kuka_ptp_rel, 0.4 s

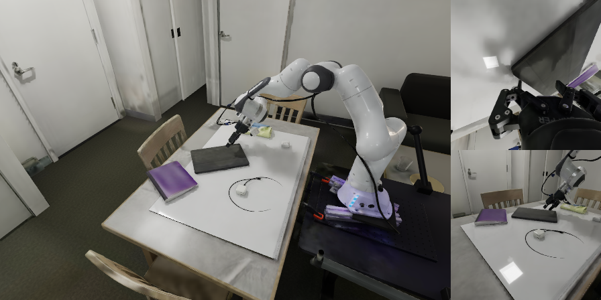R joints -24 46 7 -99 56 147 -70, 692 -142 33, 40 41 -82, -10 91 41, 88. Camera 221 918 884, 34 -72 -61, -91 -42 -1

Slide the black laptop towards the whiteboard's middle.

PTP_REL {A1 0.20, A2 0.55, A3 -0.44, A4 1.03, A5 -0.04, A6 -0.16, A7 0.68}
